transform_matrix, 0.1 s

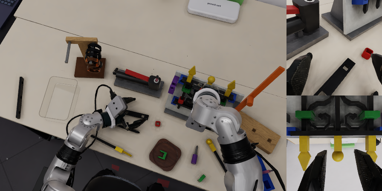R 398 -111 229, 63 -2 -77, 4 100 0, 38. L 334 74 49, 64 -69 -34, -69 -71 14, 82. Camera 75 -34 922, 34 12 -93, 32 -95 0
right matrix: -0.773 0.040 0.634 0.398 0.032 0.999 -0.025 -0.111 -0.634 0.001 -0.773 0.229; gripper: 0.038
left matrix: 0.333 -0.693 0.640 0.334 -0.147 -0.708 -0.691 0.074 0.932 0.135 -0.338 0.049; gripper: 0.082

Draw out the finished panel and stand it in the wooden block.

right matrix: -0.775 0.055 0.630 0.408 0.045 0.999 -0.031 -0.113 -0.631 0.005 -0.776 0.219; gripper: 0.039
left matrix: 0.333 -0.693 0.639 0.333 -0.146 -0.708 -0.691 0.074 0.932 0.137 -0.337 0.049
